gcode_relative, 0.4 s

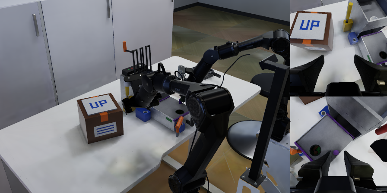R 330 -76 91, 34 32 -89, 68 -73 0, 34. L 328 190 152, 55 -16 -82, -29 -96 0, 81. Camera -366 801 762, 63 -58 -52, -68 -73 0

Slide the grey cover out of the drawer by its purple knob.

T1 G91 G1 X0.8 Y2.7 Z-5.8 A0.0 B0.0 C0.0 S33.8
T2 G91 G1 X0.0 Y0.0 Z0.0 A0.0 B0.0 C0.0 S81.8
